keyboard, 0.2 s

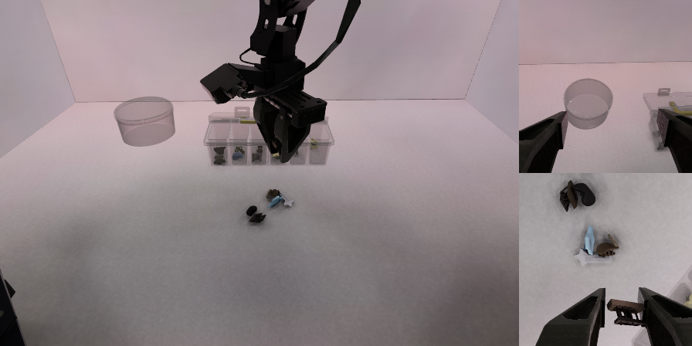R 29 246 409, -1 100 1, -50 -2 86, 23. L -254 1 373, 13 42 90, 99 -10 -10, 69. Camera 337, -1 59 81, 100 1 0

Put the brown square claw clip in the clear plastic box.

R> d10 r2 w27 e8 x7
